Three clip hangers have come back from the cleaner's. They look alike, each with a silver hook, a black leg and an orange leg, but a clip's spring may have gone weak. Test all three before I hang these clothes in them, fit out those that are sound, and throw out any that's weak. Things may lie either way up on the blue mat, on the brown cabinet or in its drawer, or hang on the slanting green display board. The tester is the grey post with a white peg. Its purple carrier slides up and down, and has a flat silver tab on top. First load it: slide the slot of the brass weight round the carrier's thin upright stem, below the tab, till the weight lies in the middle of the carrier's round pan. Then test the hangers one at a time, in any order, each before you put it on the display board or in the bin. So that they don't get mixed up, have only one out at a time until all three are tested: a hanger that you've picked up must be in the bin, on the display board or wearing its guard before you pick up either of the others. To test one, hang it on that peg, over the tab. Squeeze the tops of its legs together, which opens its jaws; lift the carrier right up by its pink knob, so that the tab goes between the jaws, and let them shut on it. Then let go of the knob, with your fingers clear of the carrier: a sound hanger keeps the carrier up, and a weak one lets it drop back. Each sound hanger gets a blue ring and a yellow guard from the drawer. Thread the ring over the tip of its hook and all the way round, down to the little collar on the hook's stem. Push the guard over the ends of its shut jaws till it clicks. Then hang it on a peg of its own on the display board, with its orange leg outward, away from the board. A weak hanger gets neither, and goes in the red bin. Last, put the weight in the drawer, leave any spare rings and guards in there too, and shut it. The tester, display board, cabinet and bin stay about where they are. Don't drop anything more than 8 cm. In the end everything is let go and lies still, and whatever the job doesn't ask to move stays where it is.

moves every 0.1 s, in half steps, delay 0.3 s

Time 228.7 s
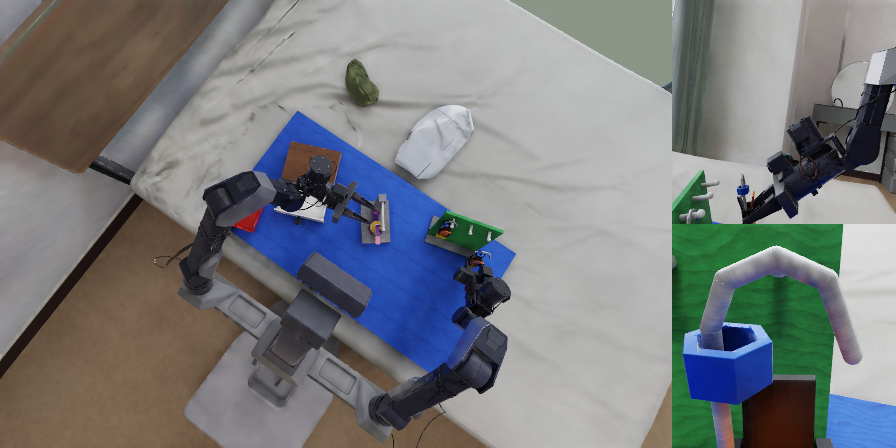C581 R608773265527564572593501464037 L523729291588503453454484413036

R501522540
R502516538
R500516532
R498516526
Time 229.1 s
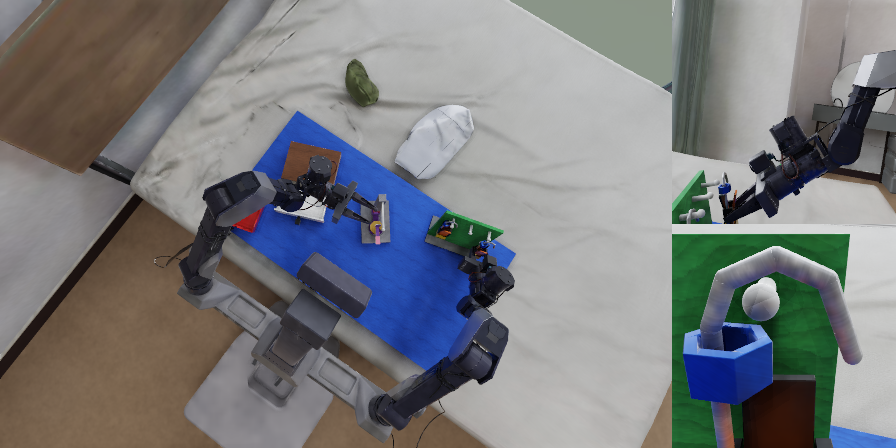C581 R613774273528563573593500464037 L523729291588503453454484413036

R496520512
R495520503
R494514502
R493510500
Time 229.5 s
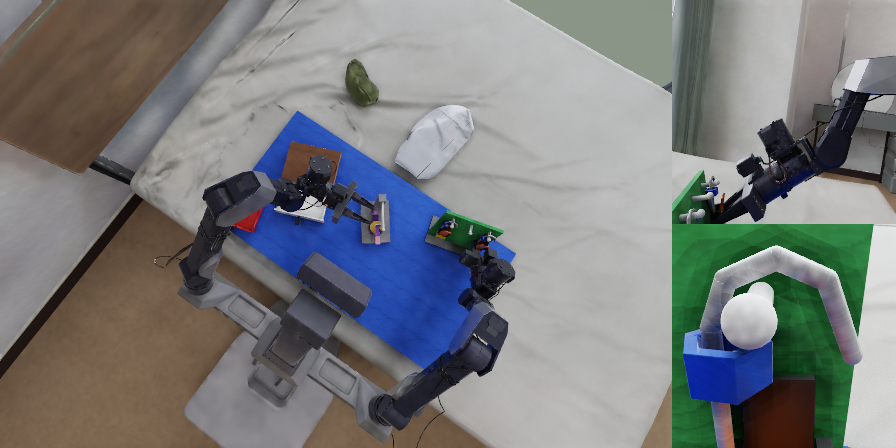C581 R615777278528563573593500464037 L523729291588503453454484413036

R492510498
R492510498
R493508500
R493508500
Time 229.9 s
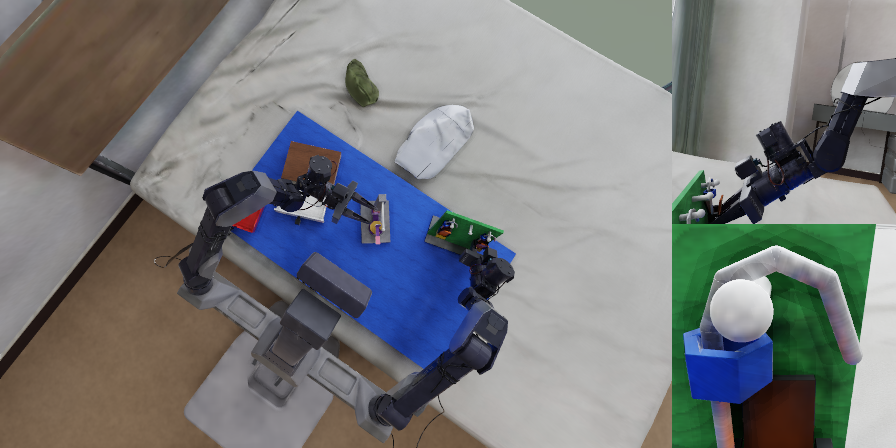C581 R615777278528562573593500464037 L523729291588503453454484413036

R493508500
R493508500
R493508500
R493508500
R492510498
R492510498
R493508500
R493506500
R493506500498498501514
R496506501498498501513
R496506501498500501511
hold
R497498502
R497496502
R497496502
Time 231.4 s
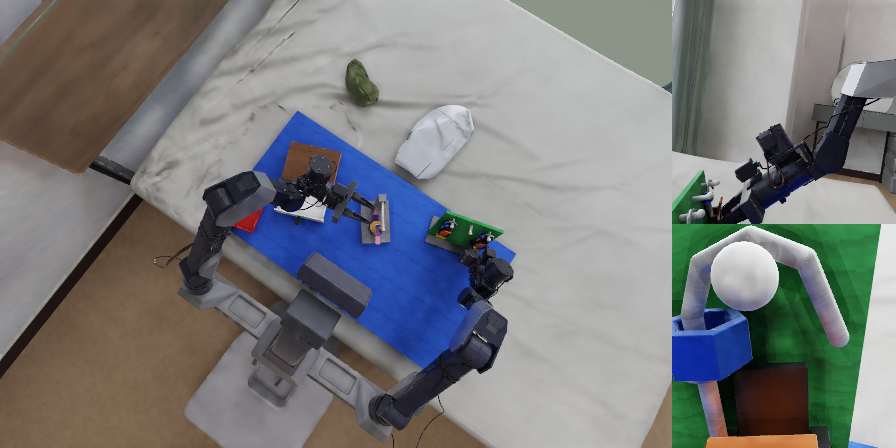C581 R614779278528563573593500464048 L523729291588503453454484413036

R498496504
R492480488
R487464475
R471454454502502506500
R464436447504504509500
R433458452500510532500
R412478464498518550500
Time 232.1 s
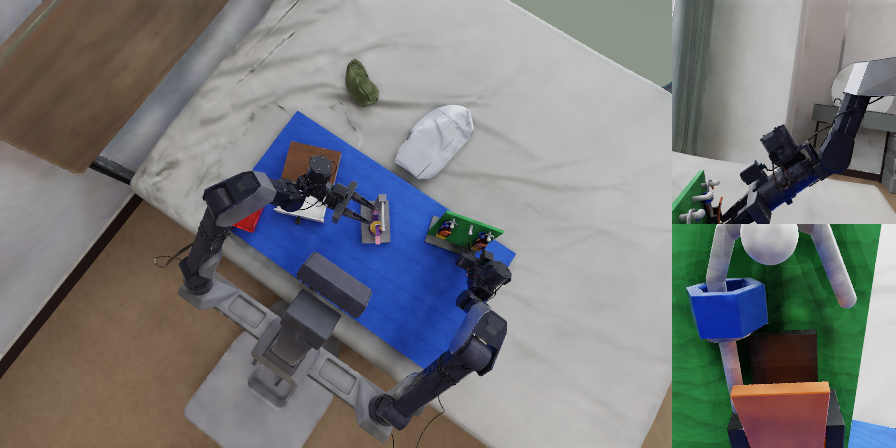C581 R611779274526565571593502464048 L523729291588503453454484413036

R395494471494520558500
R384498476492518559500
R382498477488520557500
R381498475484520555500
